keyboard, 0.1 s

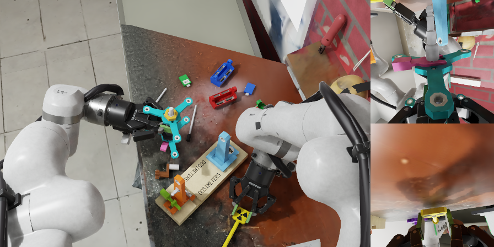R 160 1184 408, -36 68 -64, 87 -1 -50, 40. L -40 989 587, 96 0 -27, 27 1 96, 22. Camera 1208, 0 86 51, 100 0 0

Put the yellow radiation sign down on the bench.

R> f2 x40 L> x22
